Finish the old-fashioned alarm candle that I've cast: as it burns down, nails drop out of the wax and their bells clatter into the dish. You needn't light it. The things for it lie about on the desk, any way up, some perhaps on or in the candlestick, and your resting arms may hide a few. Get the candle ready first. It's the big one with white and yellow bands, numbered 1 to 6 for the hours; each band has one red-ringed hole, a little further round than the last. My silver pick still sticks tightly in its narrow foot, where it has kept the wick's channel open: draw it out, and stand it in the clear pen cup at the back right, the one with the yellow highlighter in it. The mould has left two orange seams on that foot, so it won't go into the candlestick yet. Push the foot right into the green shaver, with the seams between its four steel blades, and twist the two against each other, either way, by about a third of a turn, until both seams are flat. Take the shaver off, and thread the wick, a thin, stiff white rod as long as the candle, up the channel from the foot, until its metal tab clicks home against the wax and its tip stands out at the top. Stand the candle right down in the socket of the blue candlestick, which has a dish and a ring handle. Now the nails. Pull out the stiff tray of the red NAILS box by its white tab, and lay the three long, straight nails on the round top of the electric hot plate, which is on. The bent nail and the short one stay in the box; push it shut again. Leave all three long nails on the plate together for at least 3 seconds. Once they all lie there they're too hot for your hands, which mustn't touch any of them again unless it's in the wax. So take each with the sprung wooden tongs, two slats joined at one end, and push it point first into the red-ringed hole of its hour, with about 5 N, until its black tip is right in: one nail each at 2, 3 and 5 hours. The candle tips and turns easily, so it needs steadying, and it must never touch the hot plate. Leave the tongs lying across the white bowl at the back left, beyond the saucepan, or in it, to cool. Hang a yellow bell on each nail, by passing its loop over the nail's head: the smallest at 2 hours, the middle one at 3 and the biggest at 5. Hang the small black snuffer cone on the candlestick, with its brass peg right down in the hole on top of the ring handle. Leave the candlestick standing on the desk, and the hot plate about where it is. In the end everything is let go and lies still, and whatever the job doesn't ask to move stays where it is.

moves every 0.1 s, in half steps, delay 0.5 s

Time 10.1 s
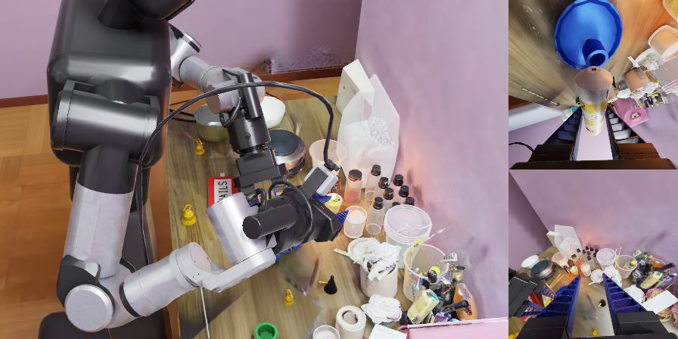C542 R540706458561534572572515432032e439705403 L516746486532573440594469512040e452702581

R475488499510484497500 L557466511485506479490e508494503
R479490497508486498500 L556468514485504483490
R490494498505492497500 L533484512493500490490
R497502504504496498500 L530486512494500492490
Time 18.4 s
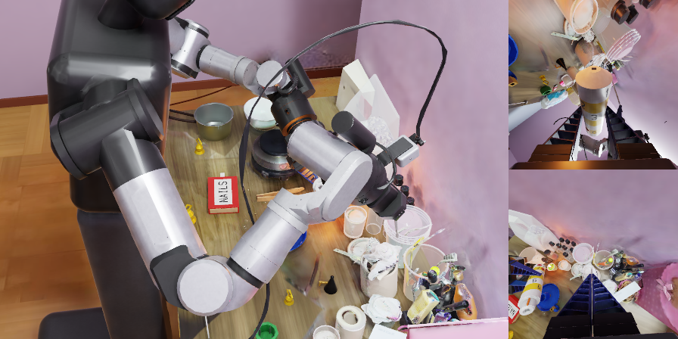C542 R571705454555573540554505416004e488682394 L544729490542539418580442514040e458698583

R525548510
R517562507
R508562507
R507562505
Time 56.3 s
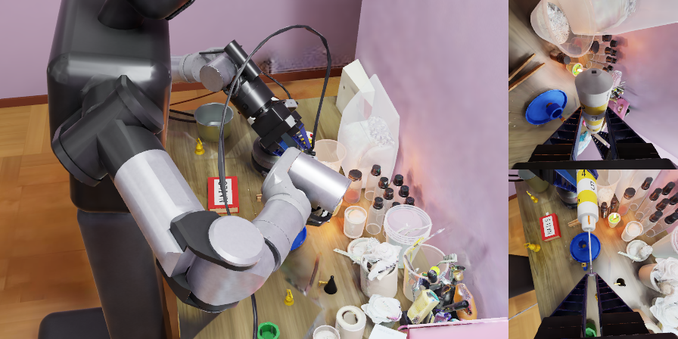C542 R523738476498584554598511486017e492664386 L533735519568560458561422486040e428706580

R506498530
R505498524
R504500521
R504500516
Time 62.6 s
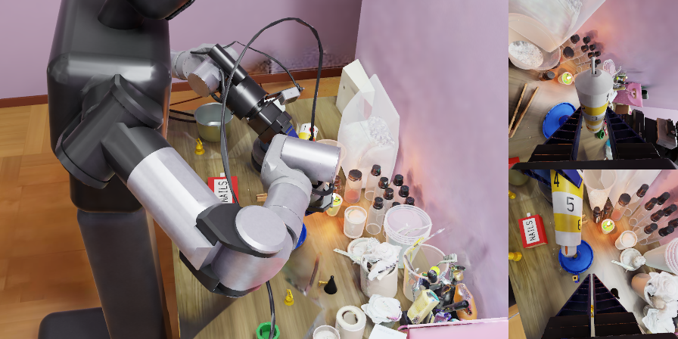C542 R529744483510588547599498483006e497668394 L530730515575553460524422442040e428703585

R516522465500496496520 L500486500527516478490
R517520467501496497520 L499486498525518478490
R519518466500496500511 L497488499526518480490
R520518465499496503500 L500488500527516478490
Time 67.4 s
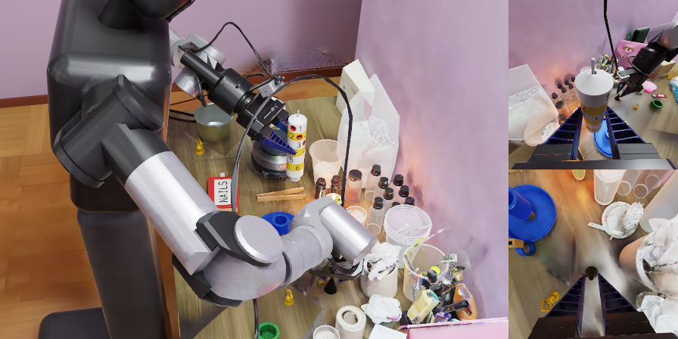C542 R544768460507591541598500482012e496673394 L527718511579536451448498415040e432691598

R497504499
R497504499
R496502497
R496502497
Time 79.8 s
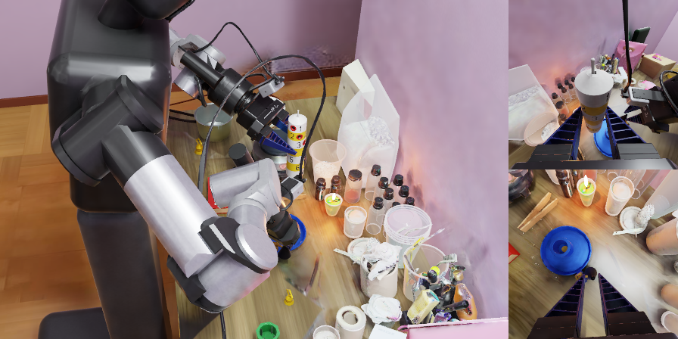C542 R518759477532588534579495438026e492677394 L527719510580535451448499415040e431693596

R461508497511490499500 L485526474
R454508505513484494500 L487530475
R449512501510486497500 L486532476
R459506503510492497500 L494524487
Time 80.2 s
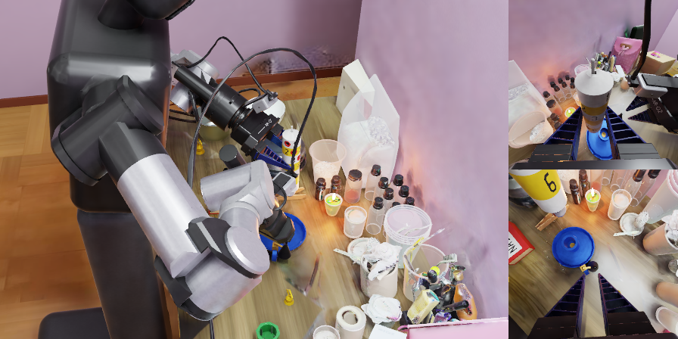C542 R513755475531585544583498444026e488672387 L522726501580536451448499415040e428700589

R467504501508494498500 L497516495
R467502501506494499500 L498514496
R476500501505494497500 L498510496
R479502502 L499508498
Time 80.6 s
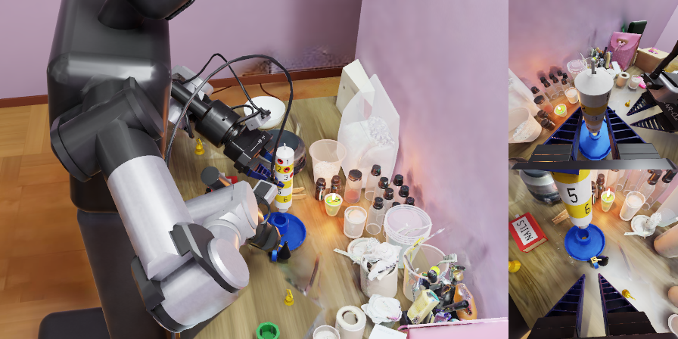C542 R505756475529580553588500452026e481670381 L520732497579536451448498415040e424704584

R485502501502498499500 L499506498
R487500502504498498500 L501506497
R486500503504498500500 L501506497
R488500499502498499500 L499504498
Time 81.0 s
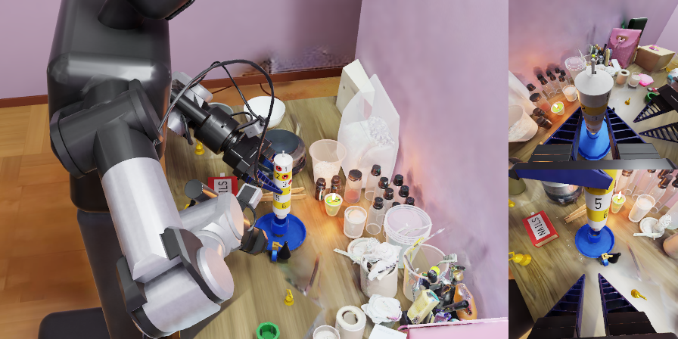C542 R499757475528576558590500456026e476670378 L519735496579536451448499415040e423704582

R489500501504498498500 L499504498
R492500502
hold
hold
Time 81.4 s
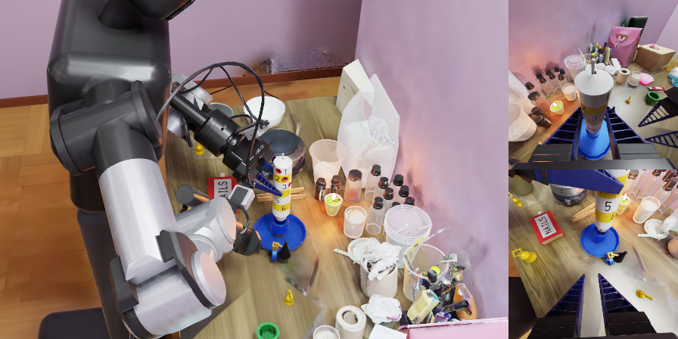C542 R496757476528575560591500458026e473671377 L519736496579536451448498415040e422705582

hold
hold
hold
hold
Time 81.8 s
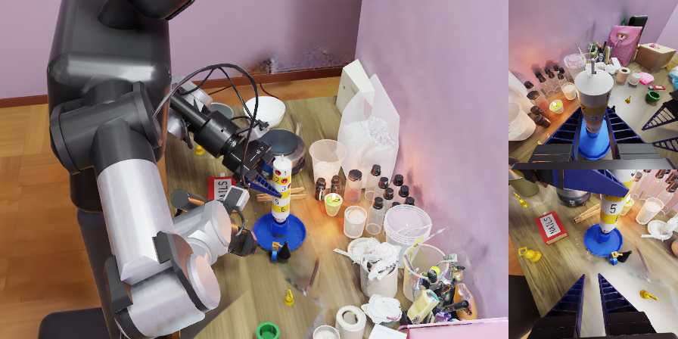C542 R495757476527574562591500459026e472671377 L519737496579536451448498415040e423704582

hold
L499502503501504502490
L499504507504506503490
L500506504
L500508500
L497512499
L497512499
L499514498
L500512500
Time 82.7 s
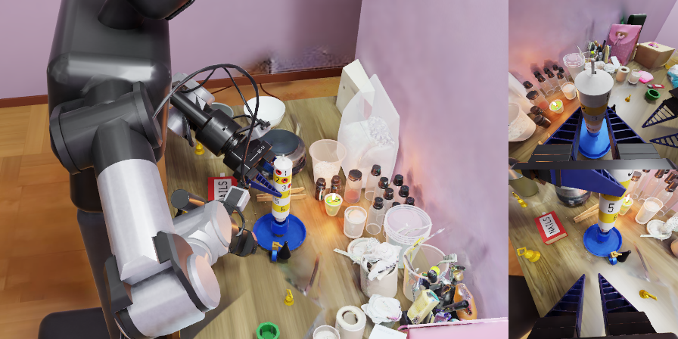C542 R495757476528574562591500459026e472671377 L519737497578537449446499416040e424704583

L500512500
L500512500
L500510500
L500512500
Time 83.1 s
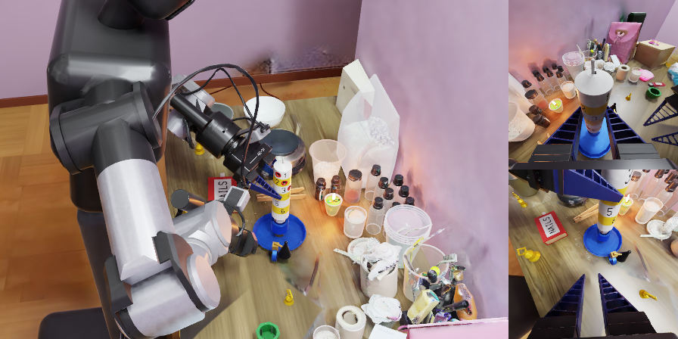C542 R495757476528574562591500459026e472671377 L519740497578537449446499416040e424704583

L500512500
L498510501
L500508500
L500508500
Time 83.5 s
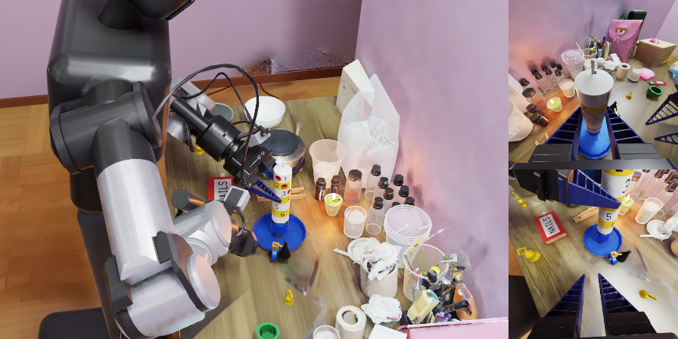C542 R495757476528574562591500459026e472671377 L519742497577538449445499416040e423704582

L499510503
L499512503
L499512503
L500500500500500500490
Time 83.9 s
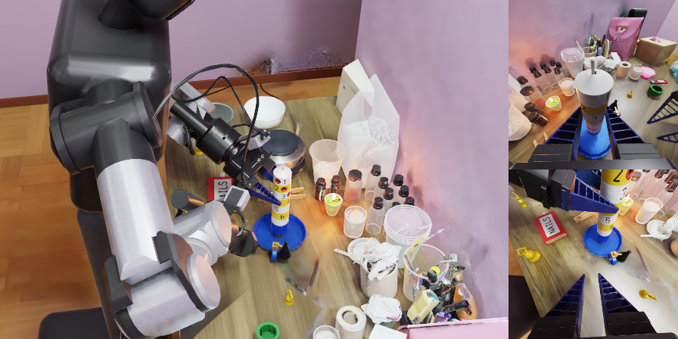C542 R495757476528574562591500459026e472671377 L519744497578537449445499416040e422705582

hold
hold
hold
L500502500500500500522
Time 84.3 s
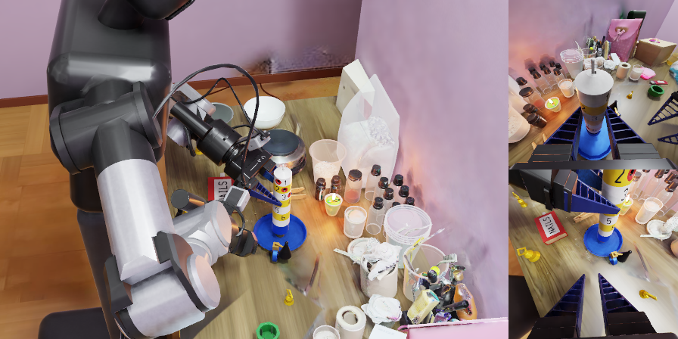C542 R495757476528574562591500459026e472671377 L520744496578536449445499416040e422705581

L500502500500500500522
L500502500500500500519
hold
hold
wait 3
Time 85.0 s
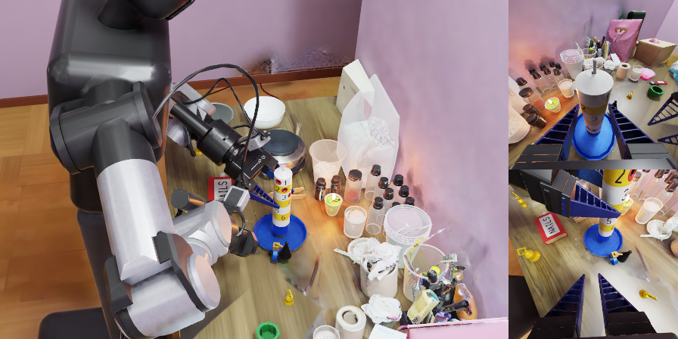C542 R495757476528574562591500459026e472671377 L520744496578536448445499416060e422705581

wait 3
R498500505500498500500 L478490518
R497502513500494500500 L454480534499500503500
R496502515500494500500 L449478537
R496502515502494499500 L464492545492498511500
R495504516502494499500 L474510560485496519500
R496504513 L486514556488498517500
R495502516501494502500 L488516555487496522500
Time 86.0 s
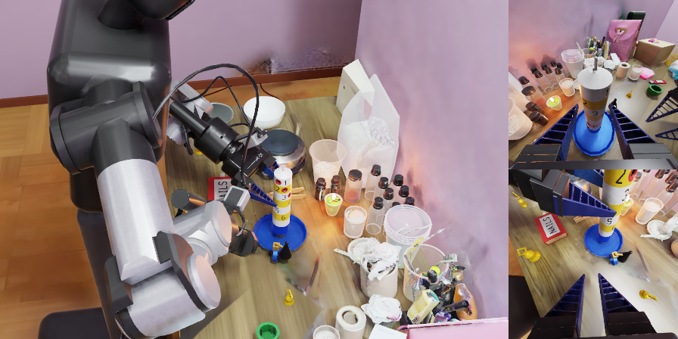C542 R495757477527574562592500460026e472671377 L515742500578537449445498416061e419702584

R496504520501492502500 L489518562483494529500
R498502514 L494512541492498515500
R496502513502494499500 L495510538493496517500
R496502518502492499500 L488514548486492530500
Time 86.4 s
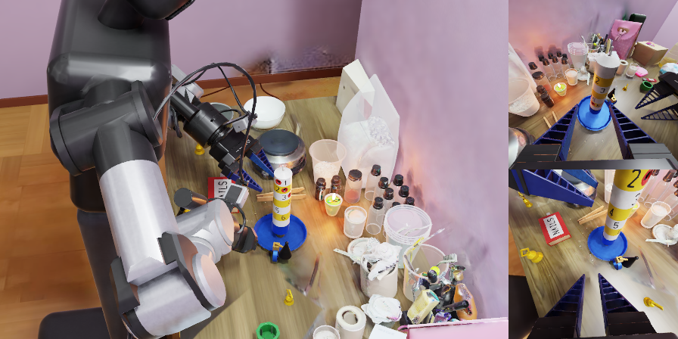C542 R494758480525573564593500463026e474673379 L509743510574540447448486416061e414693593

R496502522502492499500 L492512555488490530500
R496504522502492499500 L492510551489490532500
R496504522503492501500 L490508543489490532500
R496504522503492501500 L493508539493488530500
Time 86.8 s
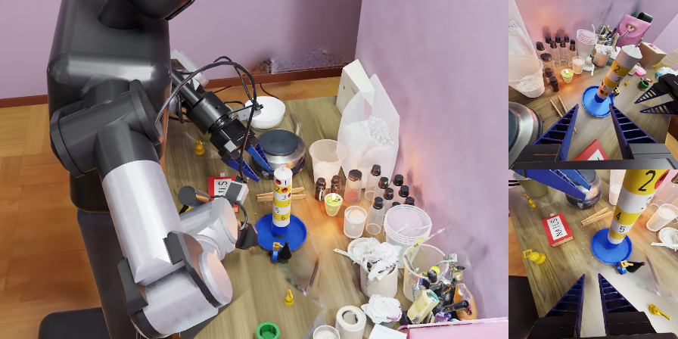C542 R493758483522573565594501467026e476674380 L507746520569547445455468417061e417683602

R495504521503492501500 L492508533494486532500
R495504521503494501500 L491506531494484532500
R496504520502494499500 L490502525496484531500
R494506523503492501500 L488504521498482532500
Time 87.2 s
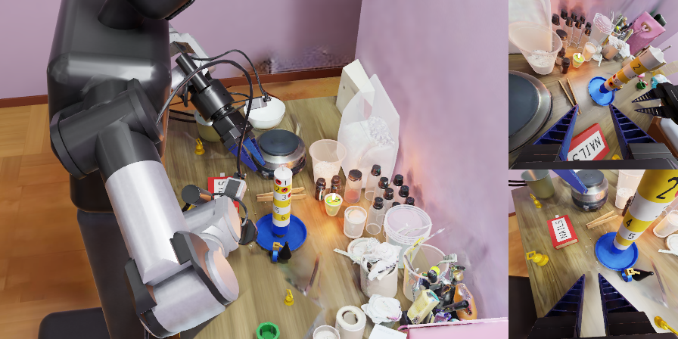C542 R493759487518572567596502472026e479676383 L505748530561558445472451417061e424671609

R493506521503492501500 L491502518499480530468
R496506520502492499500 L490502516499480530468
R495506521504492500500 L489502514499480530482
R495506521504492500500 L488502513501478529500
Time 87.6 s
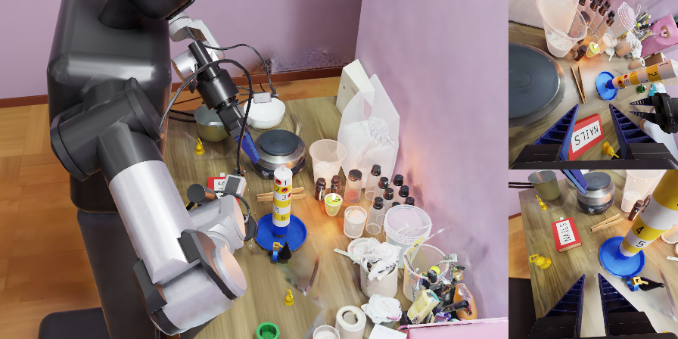C542 R492760491515570569597502476026e481677385 L503750537552569449496442418061e431662613

R492508520502492499540 L488504511503476528500e504510498
R492508520502492499540 L490502507504476525500e503516496
R492508520504494500540 L488504504504474525500
R494508519504494500539 L486504503505474524500
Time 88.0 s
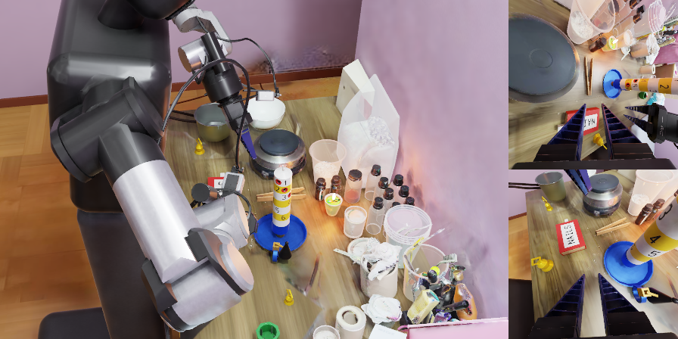C542 R491761495511568572598503482026e484679388 L501751540542579455522443421030e436658614

R491508518504492498526 L487504500506472521500
R492508520504492498510 L487506500506472521500
R490508521504492498500 L487508500507472519500
R491510518504494498500 L485508501509470518500
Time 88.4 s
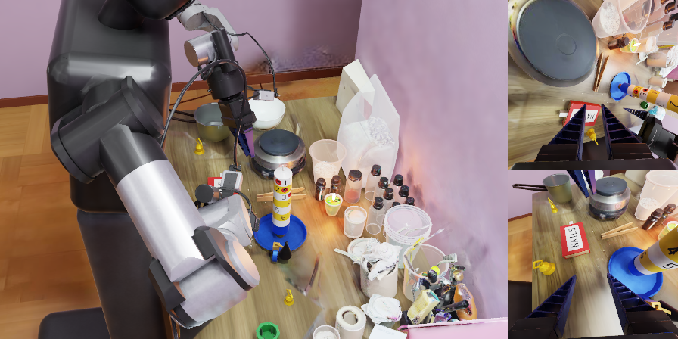C542 R490762499508567574599504486072e486681391 L498752543533588465548453426030e438660613

R491510518504494500500 L482510500509472518500
R489510519503492501500 L484510499510472515500
R491508518502492499500 L482514500512470514500
R491508518504494498500e499514512 L479516499513470513500
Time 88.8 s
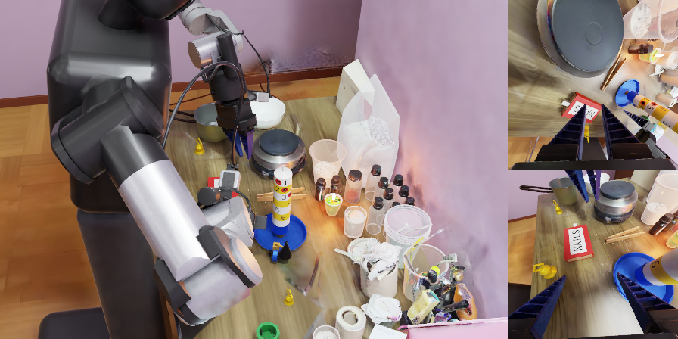C542 R488764503505564576600503491097e487683393 L495754544525594476571466438030e441666611

R489510519504494498500e496516511 L478518500513470513500e512552471
R489510519504494498500 L478518500513470512500e511552468
R491508518504494498500 L477522503514468511500
R488510517504492498500 L475524504516468510500
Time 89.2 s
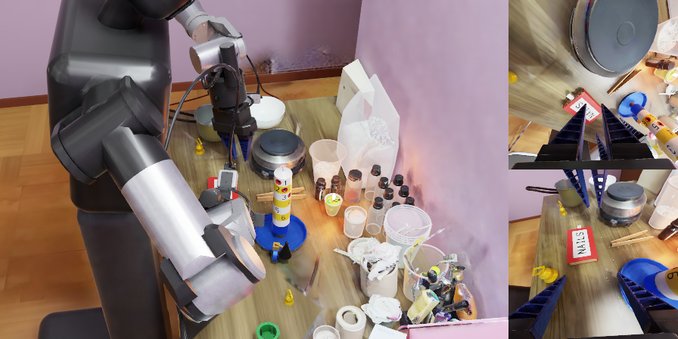C542 R486766507501562578600503496097e488685396 L491757544517598489587480455030e445674608

R491508518504492498500 L477522503515472508500
R494506514504494498500 L479520504513476507500
R495506512 L484516504512480505500
R493506508502496499500 L486514503509486504500e525502487
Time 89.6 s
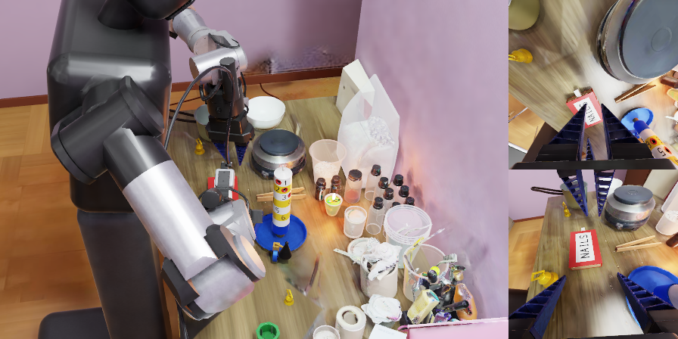C542 R485768511499560580600502500097e488688399 L487761545510600502597491476030e448683602

R493504508 L487512502506490504500e527492495
R496504506 L492508506508492503500
R496502506502496499500 L491508504508492503500
R496502506 L492508502505492502500
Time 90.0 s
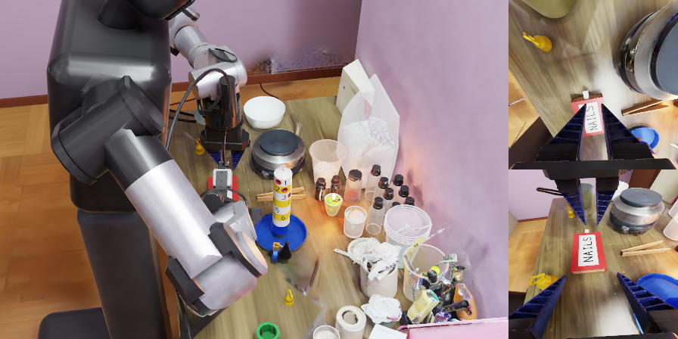C542 R483769514496558581600501504097e489689401 L483765545503599513600497495030e450690596

R496502506 L490508503505490502500e523490497
R496502504 L492506502505494502500e530484501
L500502504
L499500503
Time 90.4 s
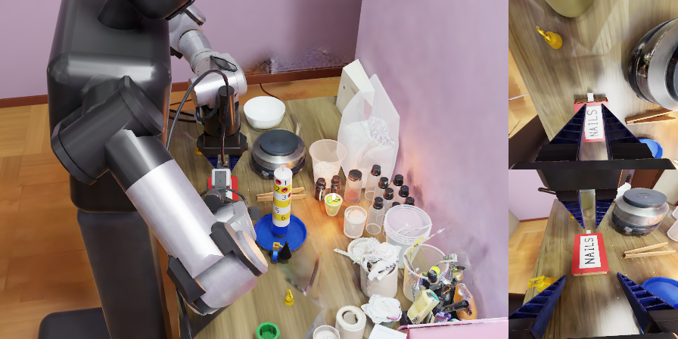C542 R482770515495557582600501506097e489690403 L481767546500598518600499503030e454690594

L497500504
hold
hold
hold
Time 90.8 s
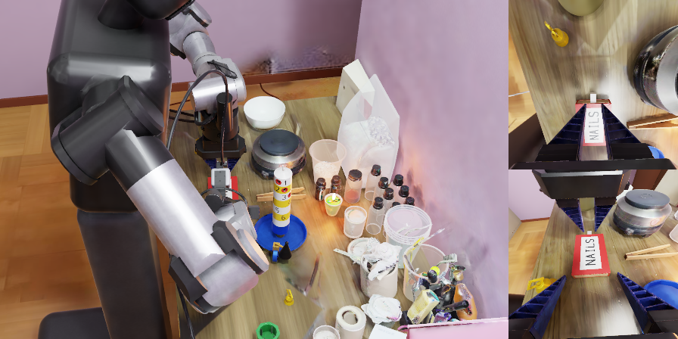C542 R482770516495557582600501506097e489690403 L480768546499598521600499507030e457690593

hold
hold
hold
R499506507 L499510503
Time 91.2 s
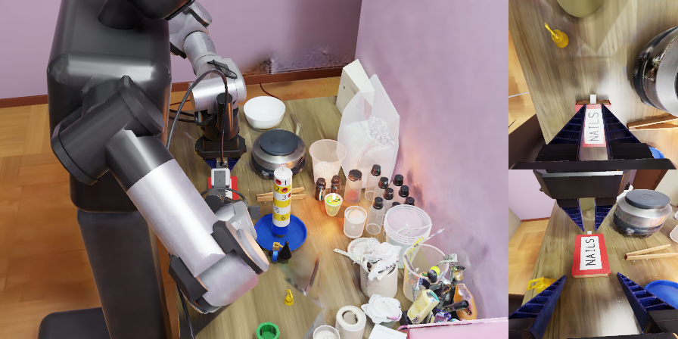C542 R482770516494557582600501506097e489690404 L480768546499598521600500507030e457689593

R498510514 L499520503
R499506512 L498516505
R500506509 L497512504e511488504
R501508511 L499514503e515486504
R501506511 L502514508
R503502505 L502508504
R503502505 L502506504
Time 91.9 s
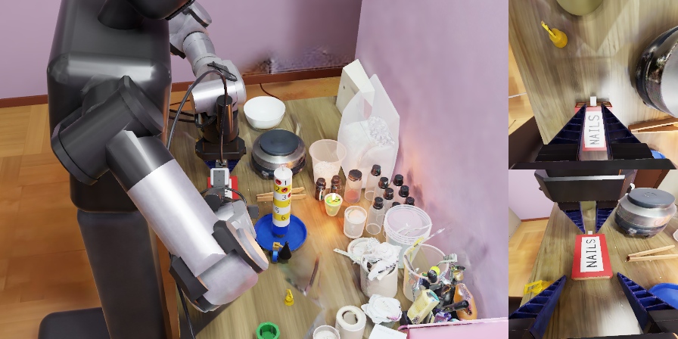C542 R481771518494557582600501507097e489692406 L480770547499598521600500507030e457689594

R502504508 L502510504
R501506511 L499512503
R502506508 L499512503e509494500
R502502504502500499460 L500508500500498500470e510492502
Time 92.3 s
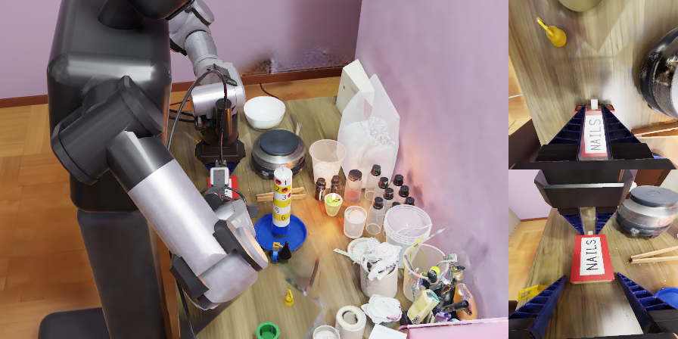C542 R481772519494557582600501507097e489693407 L480773547499598521600500507030e458688594

R501498502502500499460 L502502504500498500470
R501498502500500500460 L501500502500500500484
R501498502500500500460 L501500502500500500488
R501498502500500500460 L501500502500500500488
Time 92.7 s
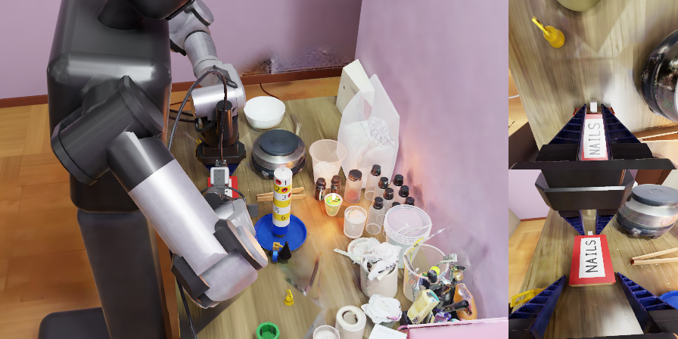C542 R481774521494557582600501507097e489694409 L480775547499598520600500507030e458688594

R501498502500500500460 L501500502500500500488
hold
hold
hold
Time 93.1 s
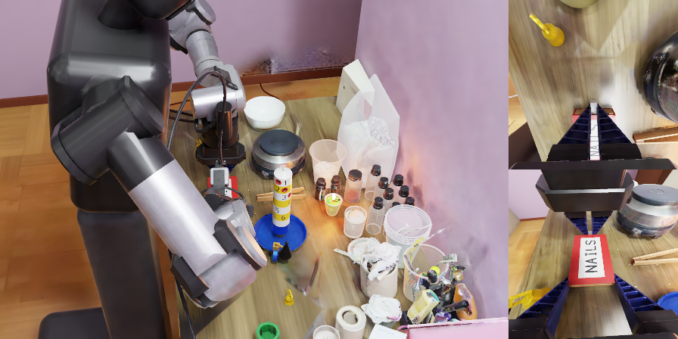C542 R481774521494557582600500507076e489694409 L480775547499598520600500507012e459687595

hold
L497500526
L496500549
L495500561
L495500561
L494500555
L496500545
L496500536
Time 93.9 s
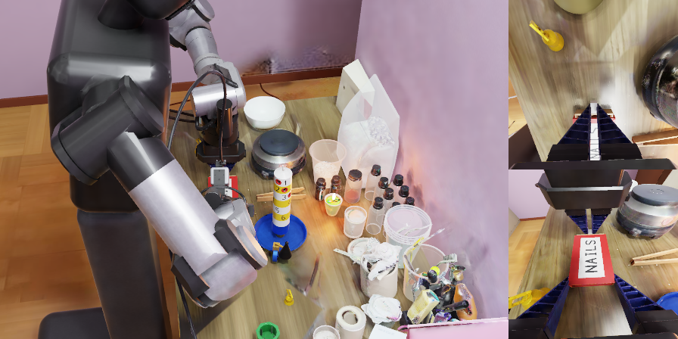C542 R482774521494557582600500507076e489694409 L480775552499598520600500507012e457684598

L497500521
L498502519
L499502521
L497500521
